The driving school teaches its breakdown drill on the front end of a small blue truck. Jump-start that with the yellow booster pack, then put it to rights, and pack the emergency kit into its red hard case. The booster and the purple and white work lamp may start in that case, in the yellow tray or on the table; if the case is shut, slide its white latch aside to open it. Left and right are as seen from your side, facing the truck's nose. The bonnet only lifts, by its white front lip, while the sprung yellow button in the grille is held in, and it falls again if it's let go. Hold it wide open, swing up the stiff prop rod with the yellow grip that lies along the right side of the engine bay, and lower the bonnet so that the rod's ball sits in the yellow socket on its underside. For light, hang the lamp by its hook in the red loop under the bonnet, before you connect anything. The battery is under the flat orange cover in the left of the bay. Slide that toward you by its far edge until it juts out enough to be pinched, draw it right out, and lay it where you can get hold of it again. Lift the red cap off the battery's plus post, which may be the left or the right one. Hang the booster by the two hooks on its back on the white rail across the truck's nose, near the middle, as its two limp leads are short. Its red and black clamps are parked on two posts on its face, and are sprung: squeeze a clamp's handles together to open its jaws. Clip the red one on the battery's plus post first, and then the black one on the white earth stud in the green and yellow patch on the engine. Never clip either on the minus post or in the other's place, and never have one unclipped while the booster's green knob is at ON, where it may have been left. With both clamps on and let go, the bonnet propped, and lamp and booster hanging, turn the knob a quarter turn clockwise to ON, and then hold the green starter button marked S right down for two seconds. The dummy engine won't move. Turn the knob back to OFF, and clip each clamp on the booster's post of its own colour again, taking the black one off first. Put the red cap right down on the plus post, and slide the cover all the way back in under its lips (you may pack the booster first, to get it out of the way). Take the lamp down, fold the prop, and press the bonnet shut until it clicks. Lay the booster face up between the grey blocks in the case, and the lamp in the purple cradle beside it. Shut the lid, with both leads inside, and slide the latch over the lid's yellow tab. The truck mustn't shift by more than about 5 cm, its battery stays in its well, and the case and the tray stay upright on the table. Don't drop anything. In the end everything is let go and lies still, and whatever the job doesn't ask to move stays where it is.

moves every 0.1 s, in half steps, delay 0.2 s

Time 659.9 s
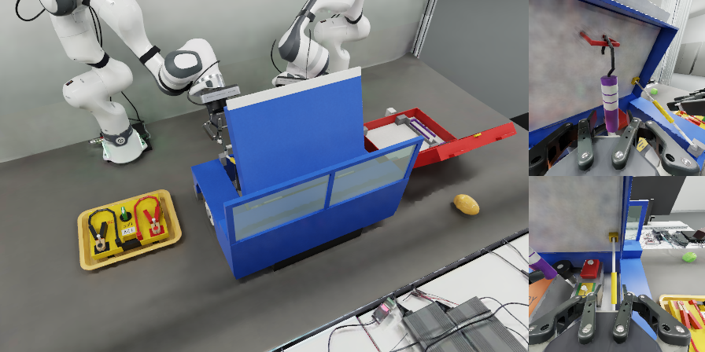C545 R473693473531566431409500459042e355598550 L517687480484525404401499516062e582606618

L504492502
L504492502
L504492502
L504492502
L504492502
L504494502
L502498502
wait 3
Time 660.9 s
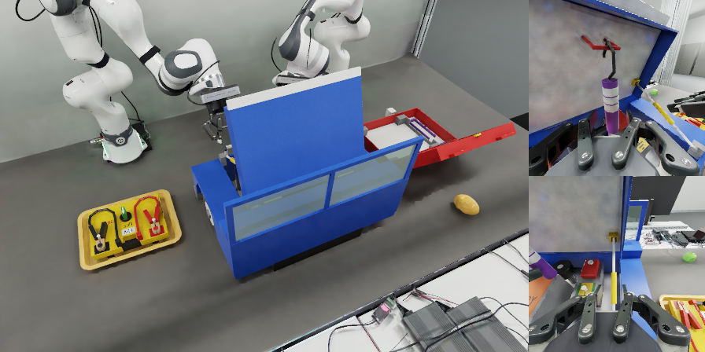C545 R473693473531566431409500459042e355598550 L518686480484524404401499516062e582605618

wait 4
R478502501500494502495 L504496526
R456502503502488506495 L507488552
R426504503503480508495 L510482565
R400502501503476512500 L513476571
R384498500503474512500 L513472571496498500500
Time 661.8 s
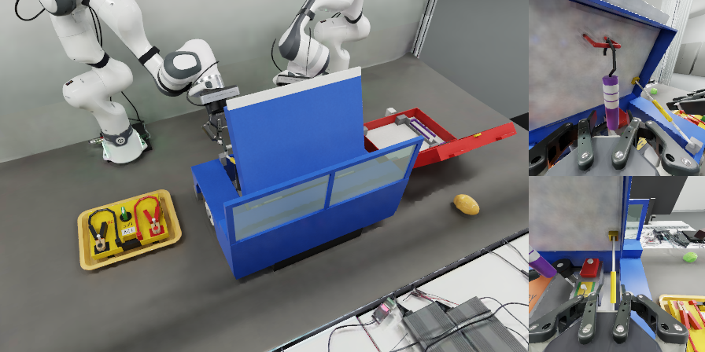C545 R472694473532567433410499457037e354598551 L518687482484525405401499516062e582604621

R380498498503470512500 L517476567496492506500
R382500498503468512500 L518482563499488512500
R389504495503468512500 L520486557499486514500
R397510489503468512500 L524488555499480520500
